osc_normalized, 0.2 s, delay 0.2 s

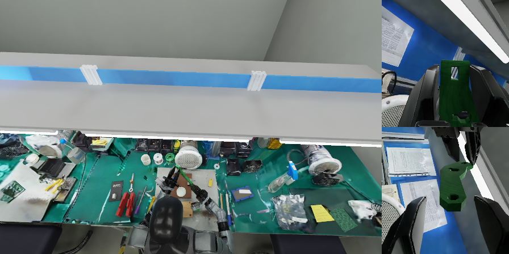R 259 -73 215, 50 73 45, -31 -33 89, 46. L 308 20 306, 78 -35 53, -58 -73 37, 29. Camera -48 -66 1090, 64 3 -76, 7 -100 2

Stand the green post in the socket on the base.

[0.028, 0.034, 0.025, 0.000, 0.011, -0.006, -0.10, 0.000, 0.000, 0.000, 0.000, 0.000, 0.000, 1.00]
